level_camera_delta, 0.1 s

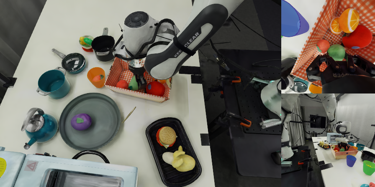R -11 696 419, 0 100 0, 34 0 -94, 58. Camera 739, 0 89 46, 100 0 0

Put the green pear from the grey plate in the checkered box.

R500500500500500500465
